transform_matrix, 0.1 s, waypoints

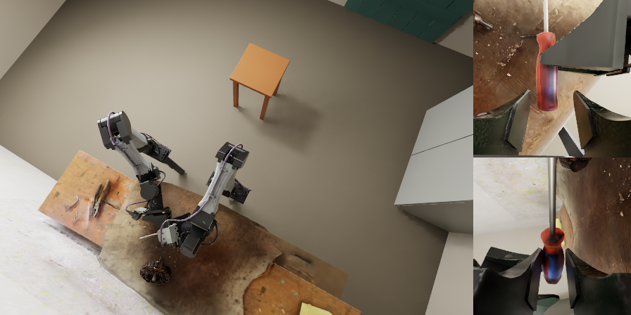R 285 93 229, 81 55 -20, -18 -9 -98, 30. L 254 135 240, 40 -67 -62, -76 -63 18, 56. Camera 99 328 1278, -21 -11 -97, -45 89 0
right matrix: 0.557 -0.181 0.811 0.285 -0.830 -0.085 0.551 0.093 -0.031 -0.980 -0.198 0.229; gripper: 0.030
left matrix: 0.514 -0.757 0.404 0.254 -0.399 -0.628 -0.669 0.135 0.760 0.182 -0.624 0.240; gripper: 0.056

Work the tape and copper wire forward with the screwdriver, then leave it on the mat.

right matrix: 0.560 -0.182 0.808 0.285 -0.828 -0.086 0.554 0.094 -0.031 -0.980 -0.199 0.228; gripper: 0.000
left matrix: 0.515 -0.750 0.416 0.259 -0.398 -0.639 -0.659 0.136 0.759 0.174 -0.627 0.234
